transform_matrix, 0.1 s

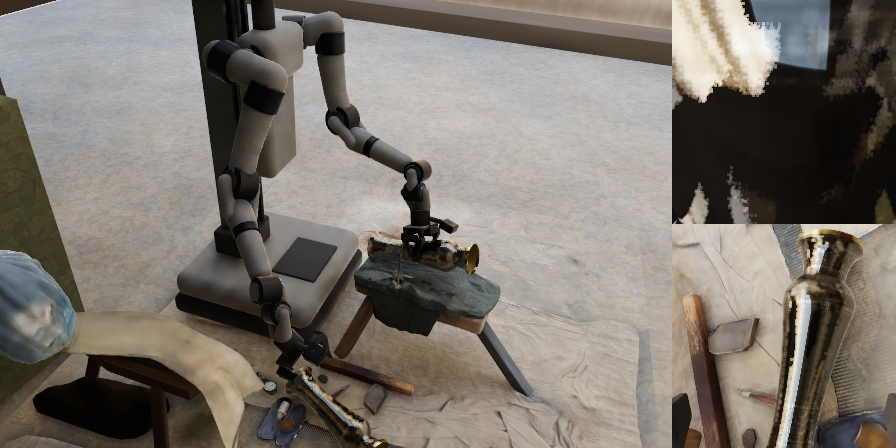R 383 -484 262, 56 17 -81, -24 -90 -36, 89. L 512 -24 329, 21 -35 -91, -24 -92 30, 75. Base. Camera 801 -1382 1372, -31 76 -56, 93 38 0
right matrix: 0.792 -0.238 0.562 0.383 -0.394 -0.903 0.173 -0.484 0.466 -0.358 -0.809 0.262; gripper: 0.089
left matrix: 0.948 -0.237 0.211 0.512 -0.151 -0.923 -0.355 -0.024 0.279 0.304 -0.911 0.329; gripper: 0.075
base: 0.000 0.000 0.000

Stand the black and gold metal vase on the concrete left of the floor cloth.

right matrix: 0.794 -0.237 0.560 0.383 -0.392 -0.904 0.173 -0.484 0.465 -0.357 -0.810 0.262
left matrix: 0.919 -0.268 0.291 0.528 -0.149 -0.915 -0.374 -0.029 0.366 0.300 -0.881 0.354; gripper: 0.036
